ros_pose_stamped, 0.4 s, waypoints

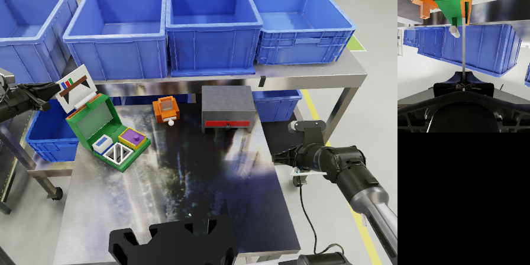R 267 -323 159, 64 -6 -77, 9 100 0, 0. L 522 317 256, 72 -67 -16, 66 74 -12, 4. Camera -116 -6 739, 65 -9 -76, -14 -99 0
right_pose: {position: {x: 0.2666, y: -0.3231, z: 0.1595}, orientation: {x: 0.040, y: 0.939, z: -0.015, w: 0.341}}
right_gripper: {position: 0.0000}
left_pose: {position: {x: 0.5223, y: 0.3167, z: 0.2560}, orientation: {x: 0.235, y: 0.724, z: -0.274, w: 0.588}}
left_gripper: {position: 0.0039}

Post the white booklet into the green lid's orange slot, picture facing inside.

right_pose: {position: {x: 0.2660, y: -0.3228, z: 0.1589}, orientation: {x: 0.039, y: 0.940, z: -0.014, w: 0.340}}
left_pose: {position: {x: 0.5274, y: 0.3207, z: 0.2575}, orientation: {x: 0.213, y: 0.723, z: -0.280, w: 0.594}}
left_gripper: {position: 0.0000}
